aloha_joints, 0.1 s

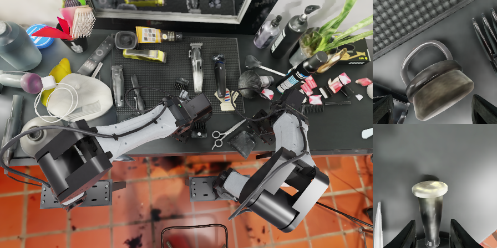R joints -35 83 41 -41 2 13, 193 -372 29, 8 -10 -99, -74 -67 1, 32. L joints -59 110 75 -49 -5 -29, 204 -75 40, 12 -3 -99, -49 -87 -3, 71. Camera 40 -27 814, 22 -11 -97, -3 -99 11
[-1.023, 1.927, 1.303, -0.864, -0.082, -0.501, 0.72, -0.612, 1.454, 0.713, -0.710, 0.036, 0.226, 0.32]

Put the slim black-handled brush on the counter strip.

[-0.918, 1.829, 1.452, -1.028, -0.086, -0.536, 0.73, -0.615, 1.390, 0.846, -0.864, 0.027, 0.219, 0.33]
